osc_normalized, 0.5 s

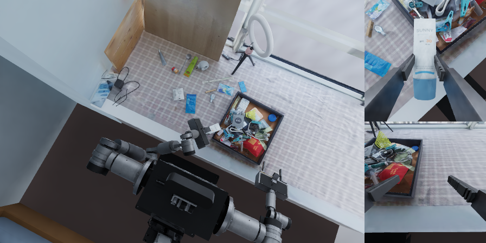R 316 -407 135, 78 -1 -62, -1 -100 0, 92. L 349 9 122, 38 -29 -88, -68 -73 -5, 33. Camera 99 51 1408, 18 9 -98, 43 -90 0

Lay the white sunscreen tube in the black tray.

[0.000, 0.000, 0.000, 0.000, 0.000, 0.000, -1.00, 0.364, -0.674, 0.052, 0.058, -0.156, -0.760, 0.60]
